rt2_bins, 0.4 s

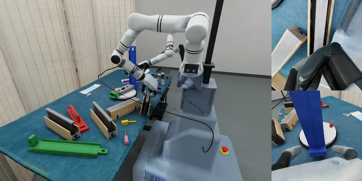R 425 -202 138, 23 87 -44, 94 -32 -14, 67, tips -4 83 135, -13 139 153, -15 87 76, -34 79 72, -51 80 66. L 230 140 93, 17 6 -98, -94 -28 -18, 9, tips 0 96 115, 21 110 146, 21 87 84, 37 78 73, 54 80 67. Camera 1 906 486, 34 -85 -40, -93 -37 -1

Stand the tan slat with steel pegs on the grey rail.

0 128 128 128 128 128 128 85 128 128 128 128 128 128 128 128 128 128 128 128 128 128 128 129 128 129 128 128 128 255 128 128 128 128 127 128 128 128 128 128 128 128 128 128 128
